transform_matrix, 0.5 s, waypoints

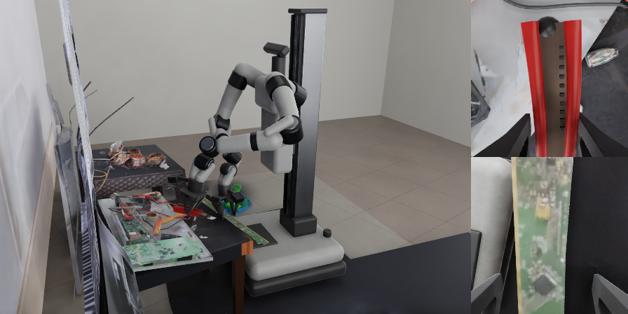R 314 146 14, -4 20 -98, 97 25 1, 59. L 500 261 132, 16 -20 -97, -76 -64 1, 31. Base. Camera 833 1616 840, -33 -88 -34, -94 35 0
right matrix: -0.246 0.968 -0.043 0.314 0.948 0.250 0.199 0.146 0.203 0.008 -0.979 0.014; gripper: 0.059
left matrix: 0.626 -0.764 0.155 0.500 -0.737 -0.645 -0.204 0.261 0.257 0.013 -0.966 0.132; gripper: 0.031
base: 0.000 0.000 0.000

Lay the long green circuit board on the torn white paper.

right matrix: -0.242 0.969 -0.043 0.314 0.949 0.245 0.196 0.143 0.200 0.006 -0.980 0.017; gripper: 0.028
left matrix: 0.626 -0.764 0.155 0.500 -0.736 -0.645 -0.204 0.261 0.256 0.014 -0.967 0.132; gripper: 0.000
